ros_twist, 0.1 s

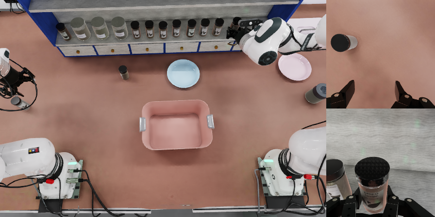R 674 -346 182, 87 12 -49, 14 -99 -1, 43. L 345 664 171, 1 -2 -100, 76 -65 2, 72. Camera -88 27 1045, 35 0 -94, -1 -100 -1

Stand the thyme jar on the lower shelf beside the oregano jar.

right_twist: {linear: {x: 0.001, y: -0.002, z: -0.021}, angular: {x: 0.00, y: 0.00, z: 0.00}}
right_gripper: {position: 0.003}
left_twist: {linear: {x: -0.027, y: 0.118, z: -0.033}, angular: {x: -0.04, y: -0.03, z: 0.10}}
left_gripper: {position: 0.072}
